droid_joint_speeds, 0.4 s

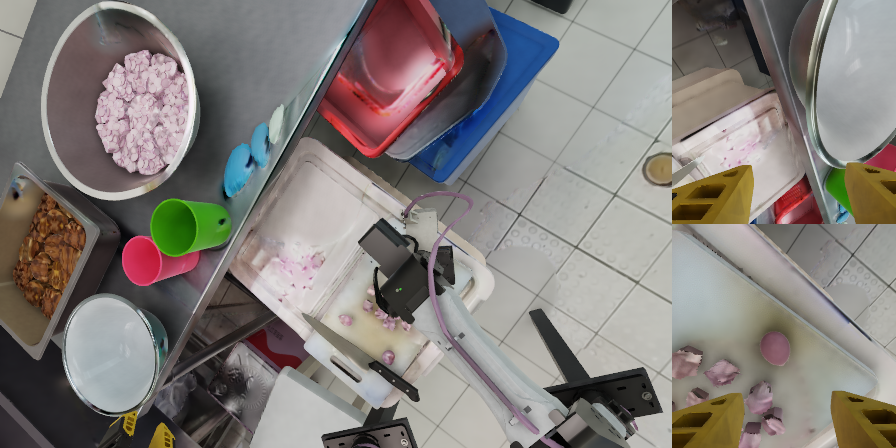R joints 27 118 96 -67 0 43, 356 -48 91, 3 2 -100, -27 -96 -2, 45. L joints 50 88 107 -77 18 -64, 262 463 334, 56 19 -80, 76 26 59, 48. Camera 422 -157 869, 7 31 -95, -34 -88 -32

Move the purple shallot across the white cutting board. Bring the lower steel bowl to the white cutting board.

[0.02, 0.10, 0.08, -0.01, 0.01, 0.01, 0.53, 0.03, 0.04, 0.05, 0.01, 0.00, -0.03, 0.50]
